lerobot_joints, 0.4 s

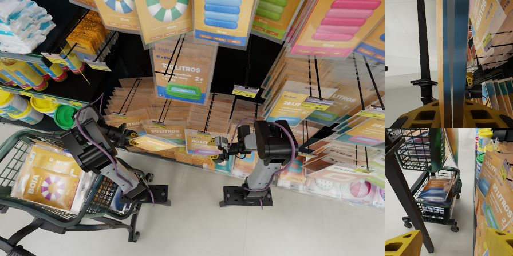R joints 2 107 25 -1 -73 -81, 204 -67 869, 1 96 -28, 100 -2 -2, 58. L joints 35 105 67 -86 35 -32, 217 267 950, -5 -74 -67, 98 -15 10, 11. Camera -78 4 1736, 42 2 -91, 2 -100 -1
{"right_j1.pos": 1.6, "right_j2.pos": 107.0, "right_j3.pos": 25.5, "right_j4.pos": -1.1, "right_j5.pos": -73.3, "right_j6.pos": -81.0, "right_grip.pos": 61, "left_j1.pos": 35.3, "left_j2.pos": 105.3, "left_j3.pos": 66.6, "left_j4.pos": -86.5, "left_j5.pos": 35.3, "left_j6.pos": -31.7, "left_grip.pos": 12}

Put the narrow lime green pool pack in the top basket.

{"right_j1.pos": 0.7, "right_j2.pos": 106.5, "right_j3.pos": 26.3, "right_j4.pos": -9.3, "right_j5.pos": -75.3, "right_j6.pos": -86.4, "right_grip.pos": 62, "left_j1.pos": 38.9, "left_j2.pos": 98.2, "left_j3.pos": 74.4, "left_j4.pos": -88.4, "left_j5.pos": 27.4, "left_j6.pos": -33.2, "left_grip.pos": 0}
